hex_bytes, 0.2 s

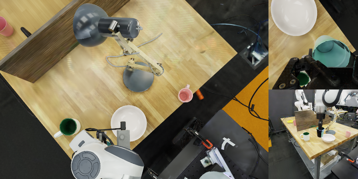R -115 893 -102, 0 100 -1, 0 -1 -100, 74. Camera 1064, 0 99 14, 100 0 0

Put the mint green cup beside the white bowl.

7A9847AAE7F87FD7FE9C4
